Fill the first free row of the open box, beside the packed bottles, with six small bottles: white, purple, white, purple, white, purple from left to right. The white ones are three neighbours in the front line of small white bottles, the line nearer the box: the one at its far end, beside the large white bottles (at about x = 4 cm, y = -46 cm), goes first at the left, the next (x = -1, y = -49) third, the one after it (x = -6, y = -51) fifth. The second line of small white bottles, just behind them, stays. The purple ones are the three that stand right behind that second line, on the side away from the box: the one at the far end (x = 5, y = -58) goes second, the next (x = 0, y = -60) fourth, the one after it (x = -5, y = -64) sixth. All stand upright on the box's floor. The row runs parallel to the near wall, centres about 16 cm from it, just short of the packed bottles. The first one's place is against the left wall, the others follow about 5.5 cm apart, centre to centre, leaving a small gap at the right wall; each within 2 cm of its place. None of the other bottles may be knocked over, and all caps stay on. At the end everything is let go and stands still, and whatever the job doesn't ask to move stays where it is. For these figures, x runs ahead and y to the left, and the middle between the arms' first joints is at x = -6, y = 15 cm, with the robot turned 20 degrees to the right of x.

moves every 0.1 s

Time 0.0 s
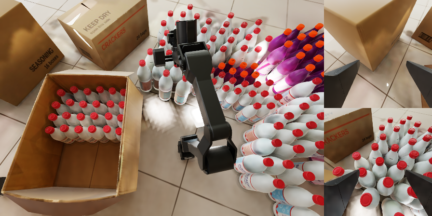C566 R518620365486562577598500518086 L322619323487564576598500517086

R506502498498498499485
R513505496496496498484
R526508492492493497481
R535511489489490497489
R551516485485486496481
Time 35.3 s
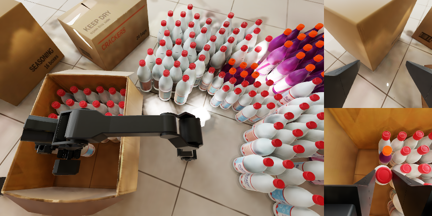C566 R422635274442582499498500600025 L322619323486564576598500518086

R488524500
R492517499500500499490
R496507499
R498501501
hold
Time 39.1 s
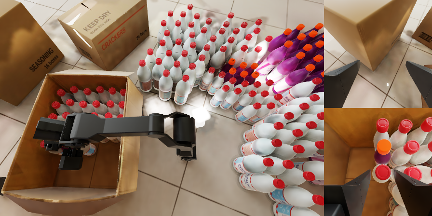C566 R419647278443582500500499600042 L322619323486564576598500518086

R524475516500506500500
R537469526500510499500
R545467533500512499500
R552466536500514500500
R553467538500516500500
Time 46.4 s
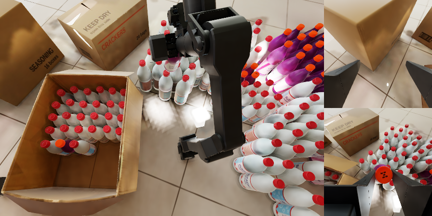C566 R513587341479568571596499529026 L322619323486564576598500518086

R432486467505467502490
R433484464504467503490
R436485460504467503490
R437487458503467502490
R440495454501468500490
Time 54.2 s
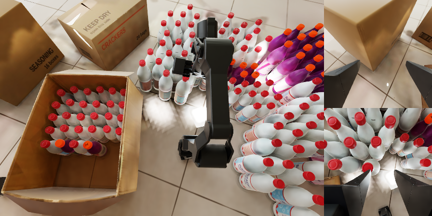C566 R544628340511590541597499475043 L322619323486564576598500518086

R573520495498533500500
R573520494499532501500
R563520494499527501500
R552517495499522501500
R534511496499513500500
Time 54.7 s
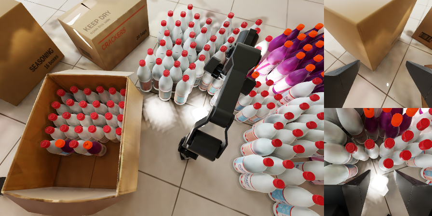C566 R575637337527591530575499434043 L322619323486564576598500518086

R522507497499508500500
R509503499500504500500
R503502500
hold
hold
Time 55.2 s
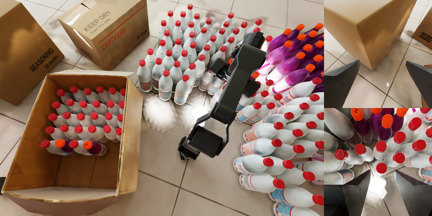C566 R578639336529592528572499430043 L322619323486564576598500518086

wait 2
R500505500499501500500
R501508501500503500500
R502516502500505500500
R503524504500506501500
R503523503500504500500
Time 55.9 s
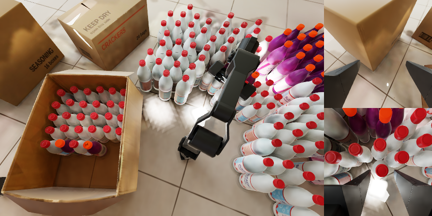C566 R579646337530592526567499426043 L322619323486564576598500518086

R503519502500502500500
R502514502
R501510502
R501505501
R500502500
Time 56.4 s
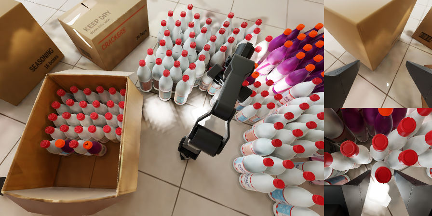C566 R580651337531592525566499425043 L322619323486564576598500518086

R500501499500501500468
R499501500500500500468
R500500500500500500483
R500500500500500500488
R500500500500500500488
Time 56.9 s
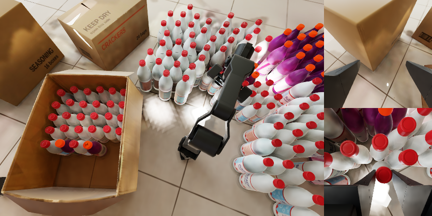C566 R580651337531592525566499425025 L322619323486564576598500518086

R500500500500500500488
hold
hold
hold
hold
R499493500
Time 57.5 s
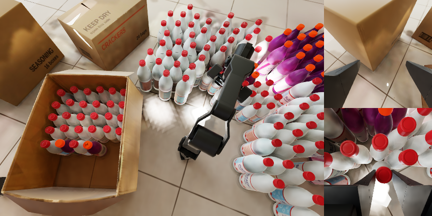C566 R580651337531592525566499425025 L322619323486564576598500518086

R499488500500499500490
R498476500501498499490
R498468499502498498490
R496462498502497497490
R495459498503496497490
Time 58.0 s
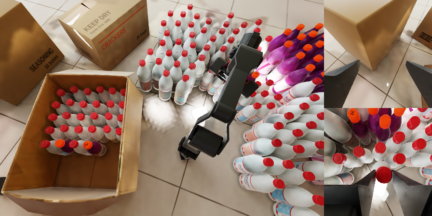C566 R579638337532591528568499427025 L322619323486564576598500518086

R489448499504492497490
R483437500505489496490
R474433504507484494490
R467435507509480492490
R459441513512476492490
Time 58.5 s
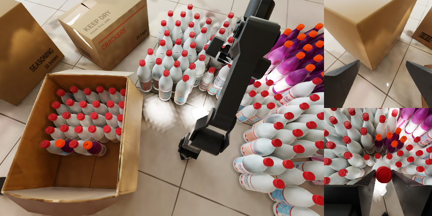C566 R567607340530583546585499447025 L322619323486564576598500518086

R452446519515472492490
R443456519514470495490
R437464517512469497490
R431475510508469498490
R427483505506469499490
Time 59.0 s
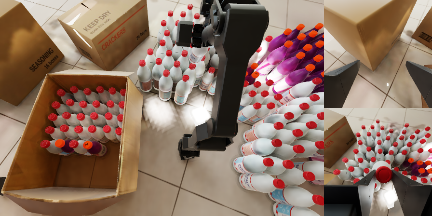C566 R536589349502571571600499497025 L322619323486564576598500518086

R426488498504469500490
R427490492503470501490
R428489483504471501490
R429489477504472501490
R433488470504473502490
